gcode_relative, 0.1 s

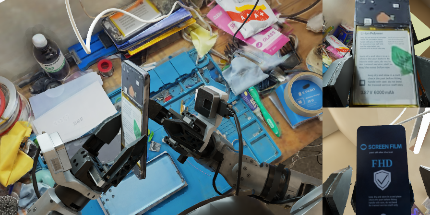R 238 -44 226, 54 43 72, 76 12 -64, 79. L 232 0 230, 29 -94 19, -77 -11 63, 71. Camera 104 23 697, 27 -16 -95, -51 -86 0

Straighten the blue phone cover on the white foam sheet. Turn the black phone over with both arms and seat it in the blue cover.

T1 G91 G1 X0.7 Y4.4 Z1.6 A-0.3 B0.0 C0.0 S79.8
T2 G91 G1 X0.0 Y0.0 Z0.0 A0.0 B0.0 C0.0 S50.1
